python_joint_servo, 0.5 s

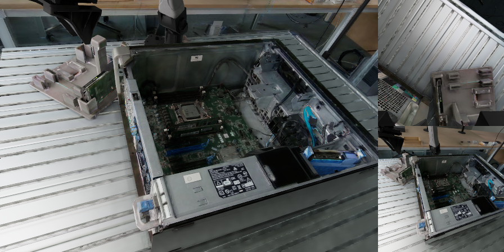R joints -17 108 113 -78 2 3, 351 -109 211, 26 -11 -96, -34 -94 2, 36. Camera 746 186 497, -65 -6 -76, -25 96 15
arm.servo_j([-0.291, 1.880, 1.971, -1.368, 0.032, 0.048])
arm.gripper.move(0.036)

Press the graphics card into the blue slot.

arm.servo_j([-0.304, 1.970, 1.915, -1.371, -0.003, -0.050])
arm.gripper.move(0.037)
